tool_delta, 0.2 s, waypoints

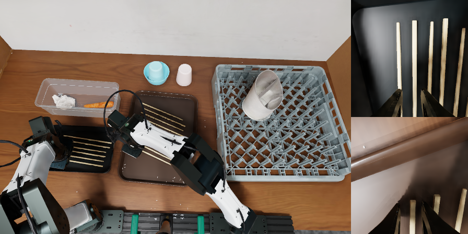R -131 852 264, -11 99 4, 42 1 91, 18. L -391 814 223, -21 96 17, 17 -13 98, 17. Camera 869, 3 90 43, 100 -3 0

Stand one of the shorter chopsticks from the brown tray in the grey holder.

R495500509500497500499 L500500500500500500499
